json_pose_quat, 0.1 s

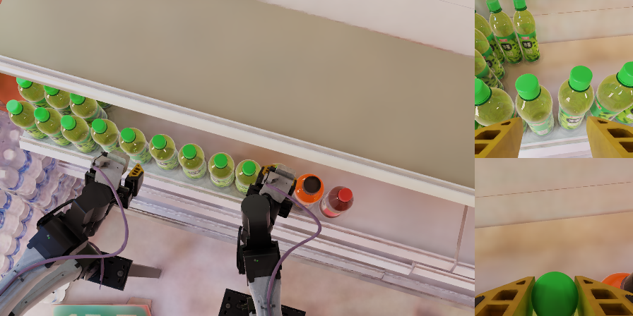R 321 -173 226, 91 -9 -40, -11 -99 -2, 30. L 239 163 249, 86 -10 -50, -11 -99 1, 50. Camera 56 -145 1495, 21 6 -98, 28 -96 0
{"right": {"position": [0.321, -0.173, 0.226], "rotation": [0.021, 0.836, -0.051, 0.546], "gripper": 0.030}, "left": {"position": [0.239, 0.163, 0.249], "rotation": [0.030, 0.865, -0.046, 0.499], "gripper": 0.050}}

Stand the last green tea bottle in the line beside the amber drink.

{"right": {"position": [0.317, -0.177, 0.199], "rotation": [0.037, 0.846, -0.051, 0.530], "gripper": 0.000}, "left": {"rotation": [0.030, 0.865, -0.046, 0.498]}}
